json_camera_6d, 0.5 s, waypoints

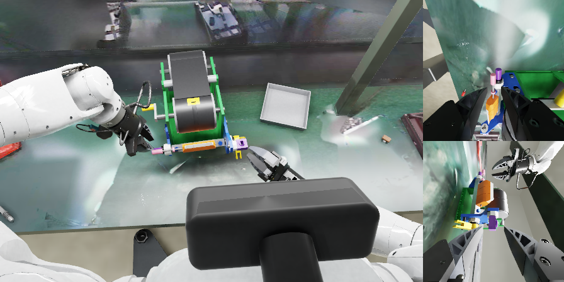R 121 33 825, -74 -60 31, 1 -47 -88, 43. L -172 6 826, 35 43 83, -15 -85 50, 37. Camera 872, 0 -50 -87
{"right": {"position": [0.121, 0.033, 0.825], "rotation": [-0.675, 0.646, -0.356, 0.014, -0.472, -0.881], "gripper": 0.043}, "left": {"position": [-0.172, 0.006, 0.826], "rotation": [-0.924, 0.304, 0.232, -0.154, -0.851, 0.502], "gripper": 0.037}}

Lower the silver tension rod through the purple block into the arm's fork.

{"right": {"position": [0.148, 0.025, 0.824], "rotation": [-0.710, 0.350, -0.611, 0.161, -0.763, -0.626], "gripper": 0.044}, "left": {"position": [-0.172, 0.006, 0.826], "rotation": [-0.924, 0.304, 0.231, -0.154, -0.851, 0.502], "gripper": 0.038}}
